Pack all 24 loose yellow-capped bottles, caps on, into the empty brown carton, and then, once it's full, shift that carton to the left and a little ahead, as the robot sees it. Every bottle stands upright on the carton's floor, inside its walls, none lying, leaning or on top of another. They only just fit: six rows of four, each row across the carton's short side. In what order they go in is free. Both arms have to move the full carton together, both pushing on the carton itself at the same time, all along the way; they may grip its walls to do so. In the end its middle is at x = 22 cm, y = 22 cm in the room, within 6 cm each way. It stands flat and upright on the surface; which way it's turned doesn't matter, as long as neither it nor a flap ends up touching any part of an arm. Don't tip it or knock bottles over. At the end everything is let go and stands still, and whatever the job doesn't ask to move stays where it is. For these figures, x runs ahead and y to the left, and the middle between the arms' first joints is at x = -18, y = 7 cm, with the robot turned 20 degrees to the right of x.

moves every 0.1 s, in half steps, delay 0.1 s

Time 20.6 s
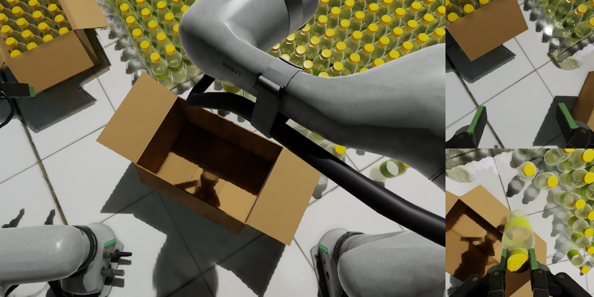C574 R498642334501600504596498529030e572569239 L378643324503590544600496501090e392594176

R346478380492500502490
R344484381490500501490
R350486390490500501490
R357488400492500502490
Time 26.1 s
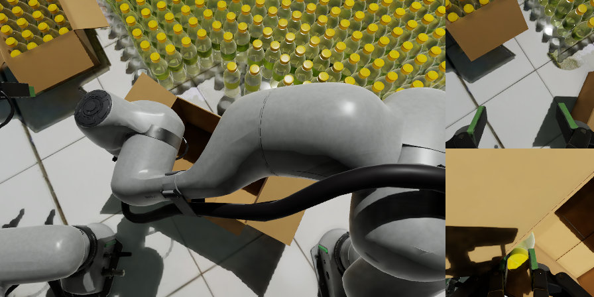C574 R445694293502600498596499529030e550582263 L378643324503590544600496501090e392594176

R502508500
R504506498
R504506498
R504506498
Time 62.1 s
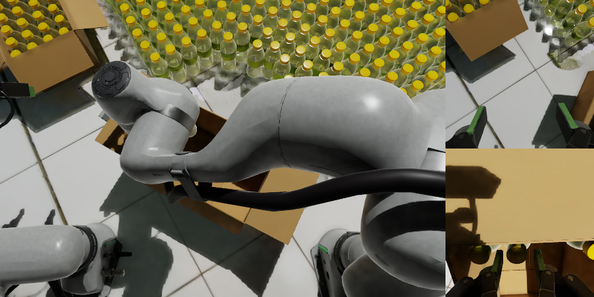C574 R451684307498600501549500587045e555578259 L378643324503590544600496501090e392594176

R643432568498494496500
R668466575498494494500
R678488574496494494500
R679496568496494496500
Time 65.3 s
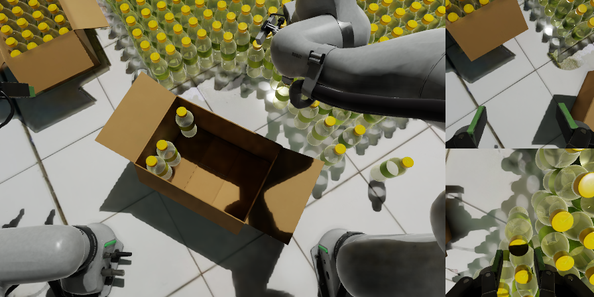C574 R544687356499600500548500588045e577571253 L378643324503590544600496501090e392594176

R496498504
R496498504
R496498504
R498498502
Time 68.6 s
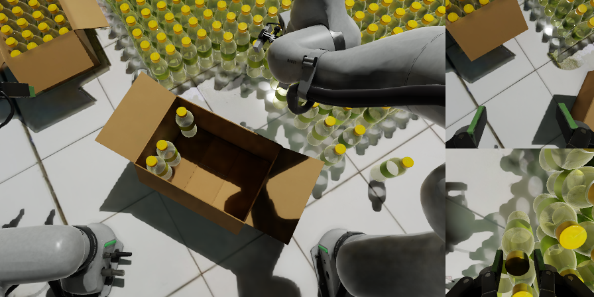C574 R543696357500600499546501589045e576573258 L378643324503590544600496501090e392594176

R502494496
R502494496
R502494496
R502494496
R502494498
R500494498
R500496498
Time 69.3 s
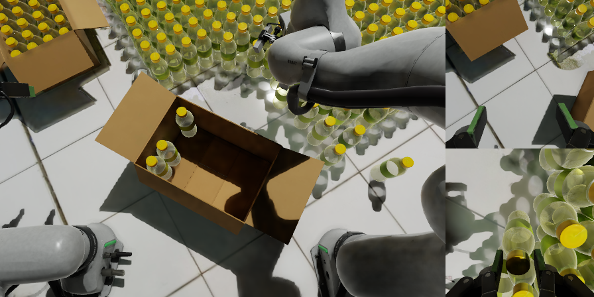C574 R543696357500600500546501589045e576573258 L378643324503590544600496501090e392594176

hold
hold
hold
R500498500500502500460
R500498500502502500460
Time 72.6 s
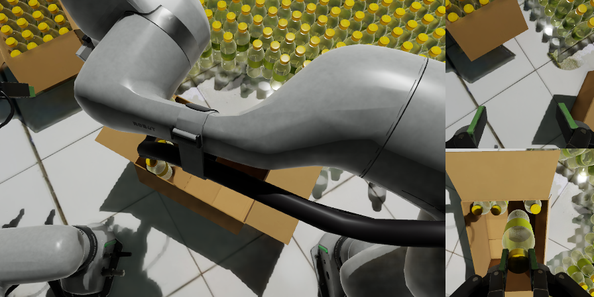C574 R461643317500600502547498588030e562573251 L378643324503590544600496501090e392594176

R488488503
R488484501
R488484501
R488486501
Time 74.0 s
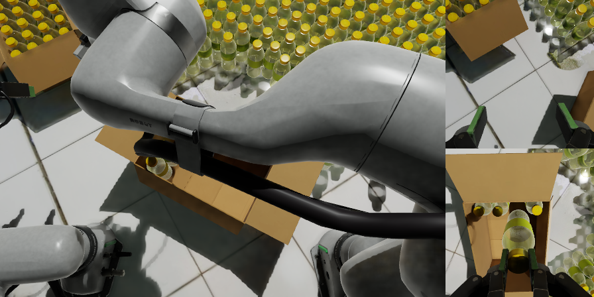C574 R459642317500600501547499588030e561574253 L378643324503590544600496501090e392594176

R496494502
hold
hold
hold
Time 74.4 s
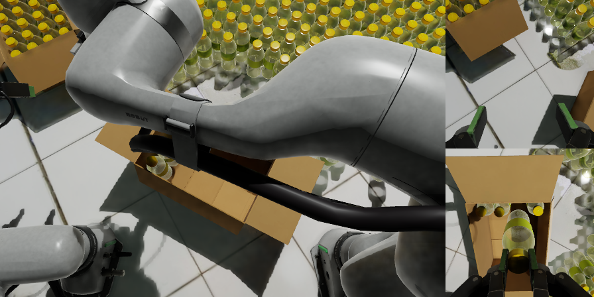C574 R459642317499600500547500588030e560575254 L378643324503590544600496501090e392594176

hold
hold
hold
hold
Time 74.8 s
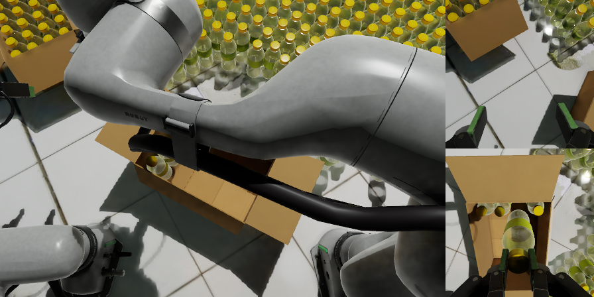C574 R459642317500600500546500589030e560575254 L378643324503590544600496501090e392594176

hold
R502518504
R502532504
R502560504
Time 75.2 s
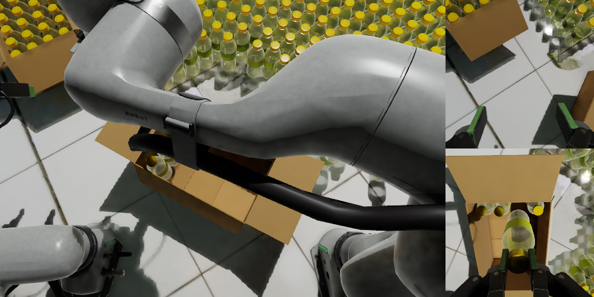C574 R459643317500600500547500588030e560575254 L378643324503590544600496501090e392594176

R500584504
R494600506
R490606505
R490606505
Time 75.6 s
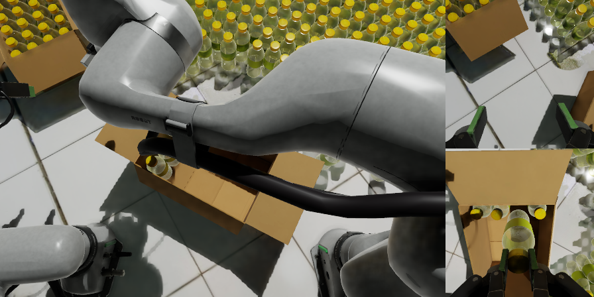C574 R458655318501600498546501589030e559576257 L378643324503590544600496501090e392594176

R492604504
R494602502504504502490
R498602500504504502490
R500600500504506502490
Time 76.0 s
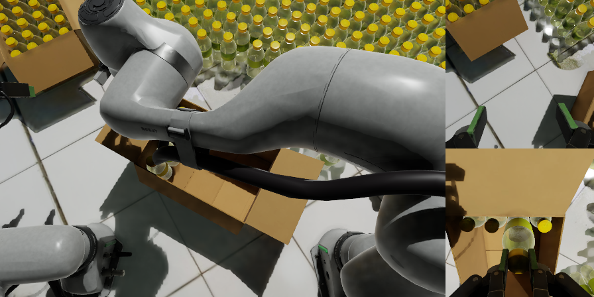C574 R457668319502600498545501589030e557578260 L378643324503590544600496501090e392594176

R500600498504506504490
R500592498504506504490
R500586498504504504490
R502570498506504504490
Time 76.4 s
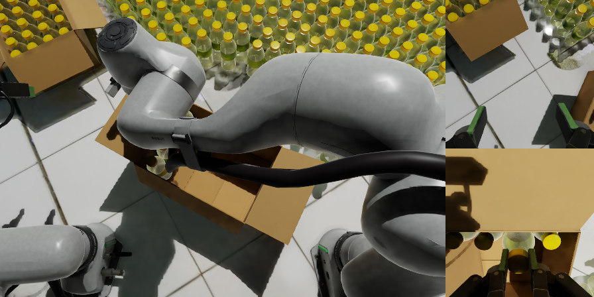C574 R457683319502600498545501589030e555580264 L378643324503590544600496501090e392594176

R500556496506504504490
R502542496504504504490
R502532496504506504490
R502526496504506504490
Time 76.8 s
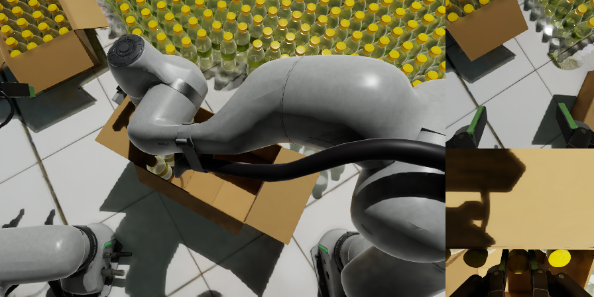C574 R457692319502600498545501589030e554582266 L378643324503590544600496501090e392594176

R502524498504506504490
R500518496504504504490
R500512496504504502490
R500508496504504502490
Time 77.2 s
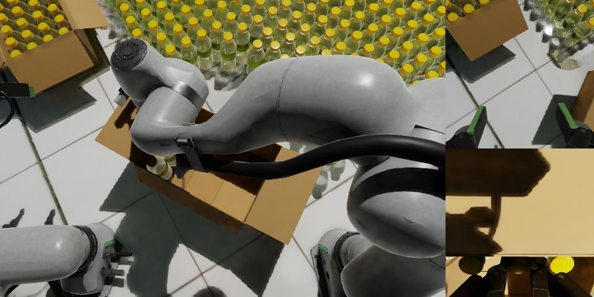C574 R457694319502600498545501589030e553583267 L378643324503590544600496501090e392594176

R502508496504504504490
R502508496504504504490
R502508496504504504490
R502508496504504504490
R502508496504504504490
R502508496504504504490
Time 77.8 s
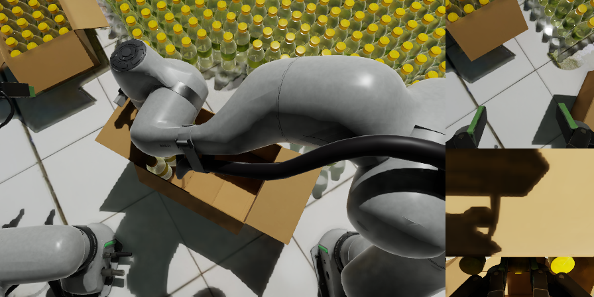C574 R457694319501600499545500589030e553582267 L378643324503590544600496501090e392594176

R504508496504504502490
R506508496
R504508496
R504508498500502500515
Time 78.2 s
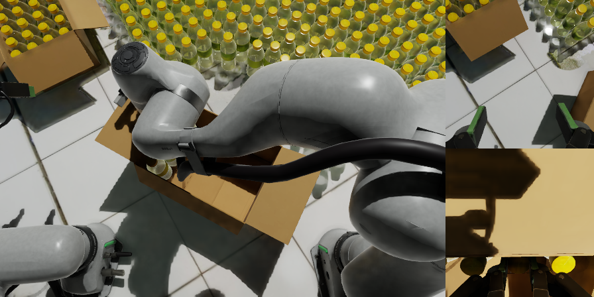C574 R457694319500600500546500589030e553582266 L378643324503590544600496501090e392594176

R504506498500502500515
R504488498500502500515
R506466498500500500509
R512422499
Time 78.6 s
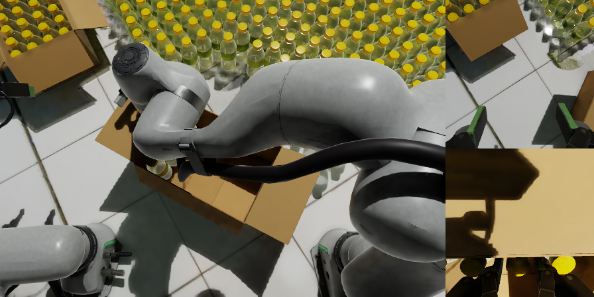C574 R457694319500600501547500589045e554582265 L378643324503590544600496501090e392594176

R518382497
R574384504496516498500
R628404509494528498500
R675444515492550498500
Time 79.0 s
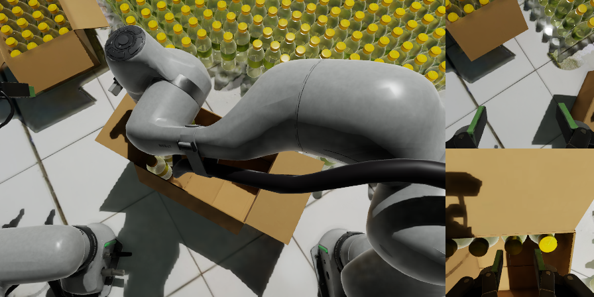C574 R459681321499600503551498586045e558578260 L378643324503590544600496501090e392594176

R705476517492564498500
R708494509494576498500
R696500503496584498500
R680500500498588500500
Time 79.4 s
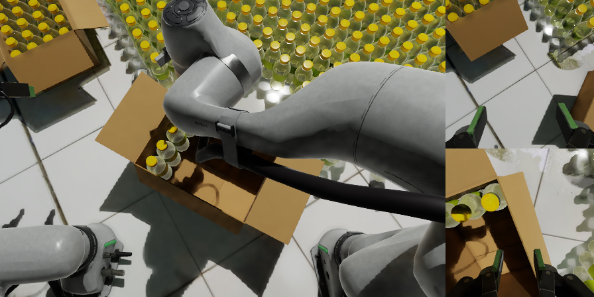C574 R490676328501600501579499561045e568571247 L378643324503590544600496501090e392594176

R668500499498590502500
R662500501498590502500
R658502504498590502500
R660506507500592502500
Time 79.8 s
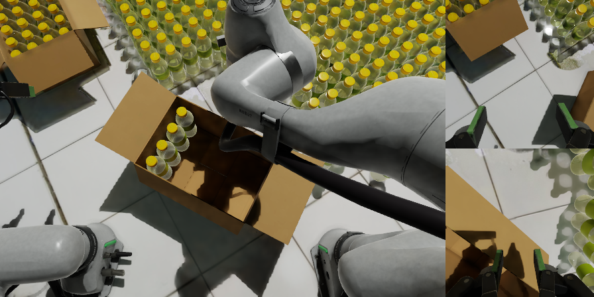C574 R515675332502600501598498519045e574569236 L378643324503590544600496501090e392594176

R662508509500592504500
R660516509498584504500
R656520508498576504500
R636528505498562504500
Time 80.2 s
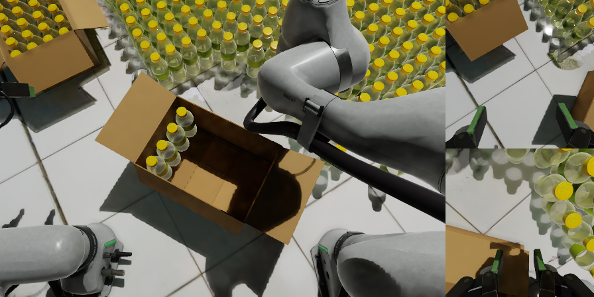C574 R541677336502600501597499475045e577568231 L378643324503590544600496501090e392594176

R618534504498550504500
R586542501498534502500
R564546499498520502500
R536544496498510502500
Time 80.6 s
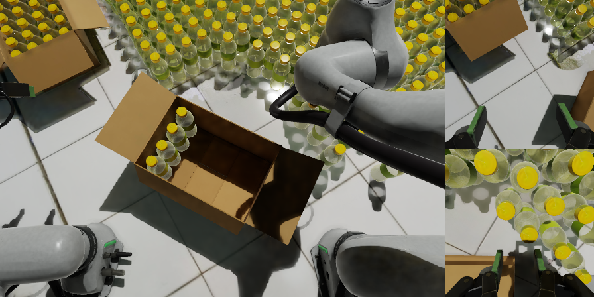C574 R557682338501600501589500455045e579568230 L378643324503590544600496501090e392594176

R518540497
R506530496
R502520498
R502512498
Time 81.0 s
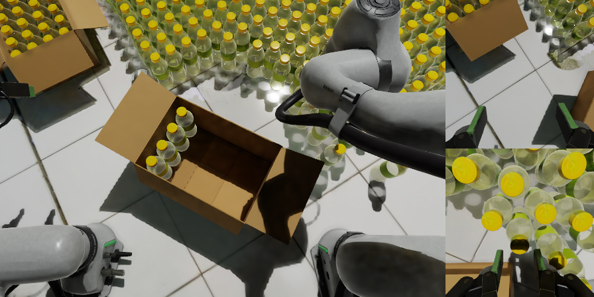C574 R560686338500600501589500454045e579568231 L378643324503590544600496501090e392594176

R502508498
R502508498
R502508498
R502508498
R502508498
R502508498
R500508498
R498506498
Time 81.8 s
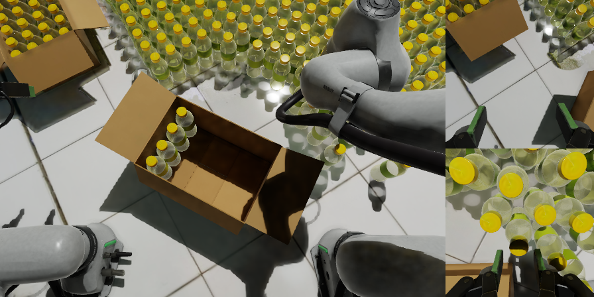C574 R560687338500600501588500453045e579568232 L378643324503590544600496501090e392594176

R496502498
R496500500
R496498500
R496498500
R496498500
R496498500
R496498500
R496498500
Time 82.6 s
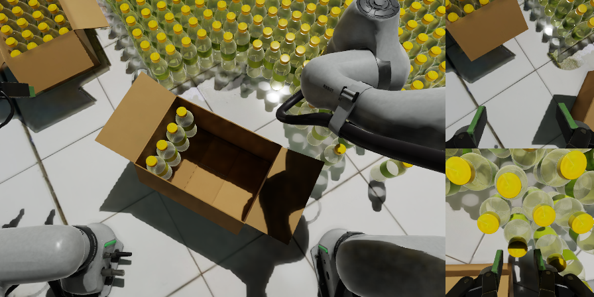C574 R560687337500600500588500453045e579568232 L378643324503590544600496501090e392594176

R496498500
R496498500
R496498500
hold
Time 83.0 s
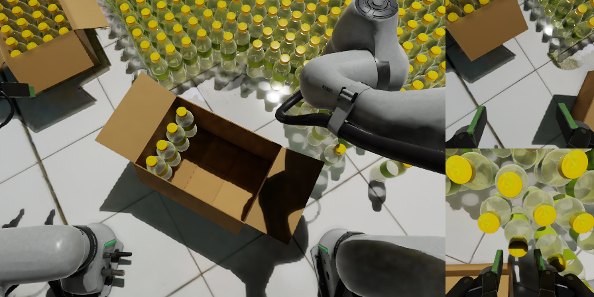C574 R560687337500600500588500453045e579568232 L378643324503590544600496501090e392594176

hold
hold
hold
R502510498
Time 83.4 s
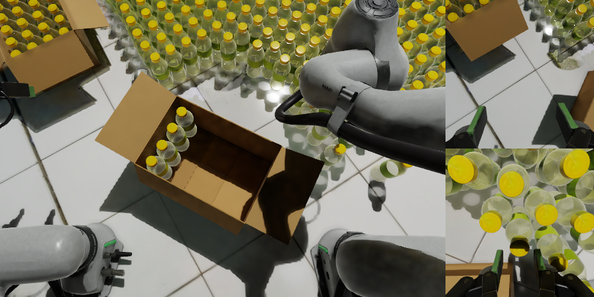C574 R560687338500600500588500453045e579568232 L378643324503590544600496501090e392594176

R502524498
R502538498
R502548500
R502546502
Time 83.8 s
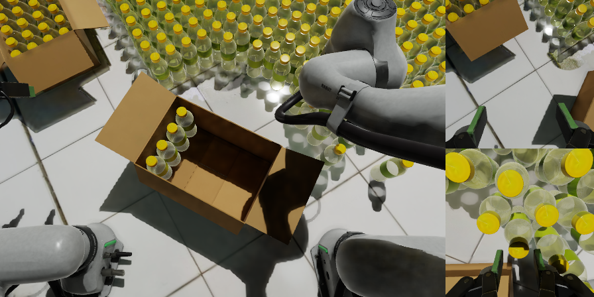C574 R560690337500600499588500453045e579568234 L378643324503590544600496501090e392594176

R502540502
R502526502
R502516500
R504508500
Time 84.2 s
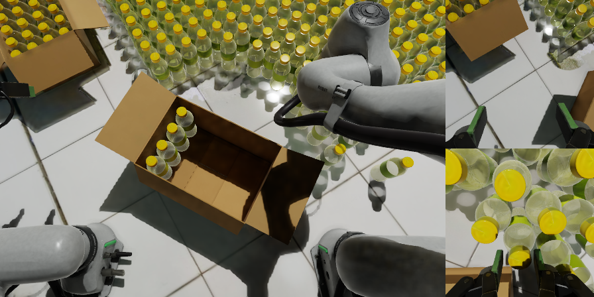C574 R559694337499600498588500453045e579569238 L378643324503590544600496501090e392594176

R504506500
R504506500
R504506500
R504506500
R504506500
R504506498
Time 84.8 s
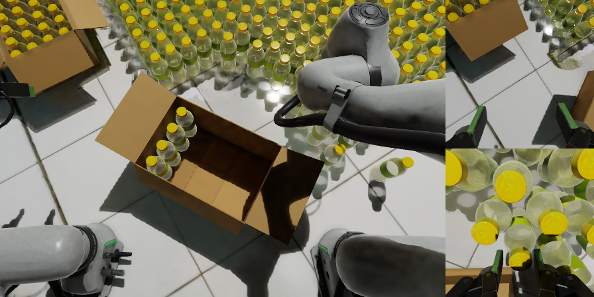C574 R559695338499600499588500453045e579569238 L378643324503590544600496501090e392594176

R504504496
R502500498
R502498498
R502496500
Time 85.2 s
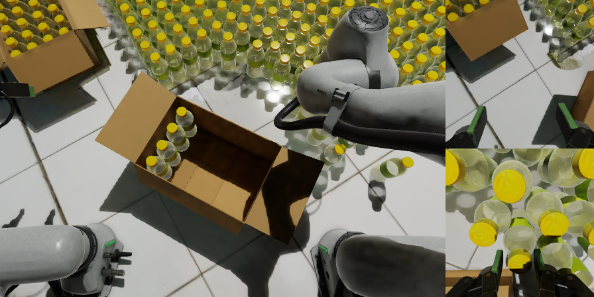C574 R559696337499600499588500453045e578569238 L378643324503590544600496501090e392594176

R502496500
R504496500
R504496498
R504496498
R504496498
R504496500
R504496500
R504496500
R504496500
R504496500
R502496500
R502496498
R500496498
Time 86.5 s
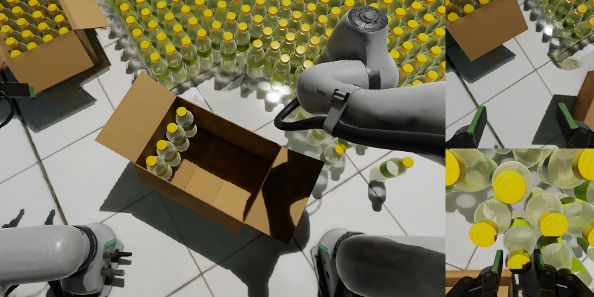C574 R560696338500600500589500454045e578569238 L378643324503590544600496501090e392594176

hold
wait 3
R500498498500502498460
R500498498500502498460
R500498498500502500460
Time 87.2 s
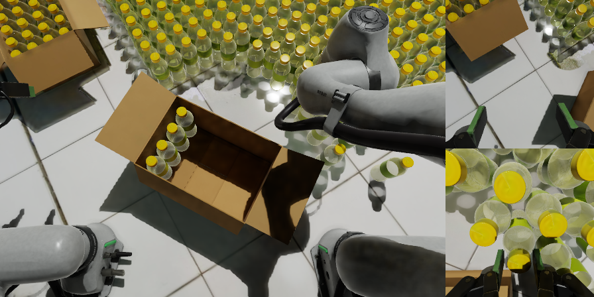C574 R560695338500600500589500454037e578569237 L378643324503590544600496501090e392594176

R498498498500502500467
R498482498498502500470
R498466498498502500470
R498428498498502500470
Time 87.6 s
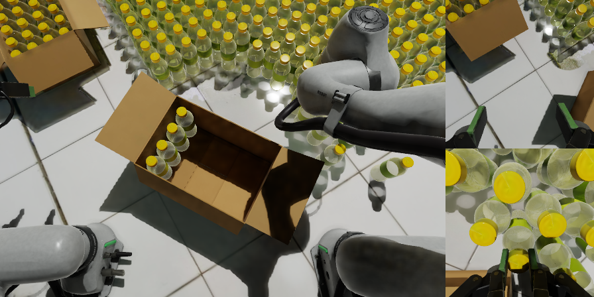C574 R560695338500600500589500454030e578569237 L378643324503590544600496501090e392594176

R496392498
R486348497
R478318495
R457304484
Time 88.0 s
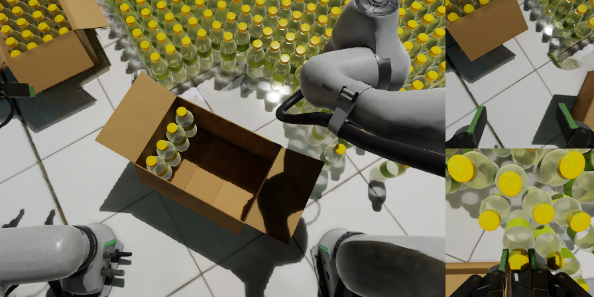C574 R560683337502600500589498454030e578569230 L378643324503590544600496501090e392594176

R435304472
R402322459
R377340447498504506490
R353370438498504506490
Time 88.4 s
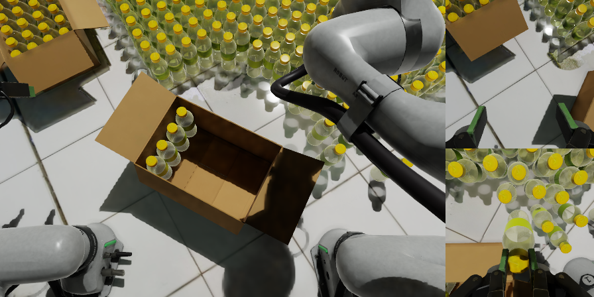C574 R553656333502600501589498454030e578570218 L378643324503590544600496501090e392594176

R341394431496502506490
R330422427496502504490
R326442425494502504490
R322460422494504506490
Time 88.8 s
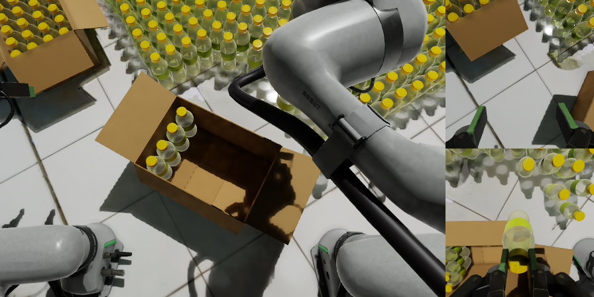C574 R528642322503600503589499454030e577571212 L378643324503590544600496501090e392594176

R320472420494504506490
R320478422492504506490
R318482422490502505490
R316482424490502505490
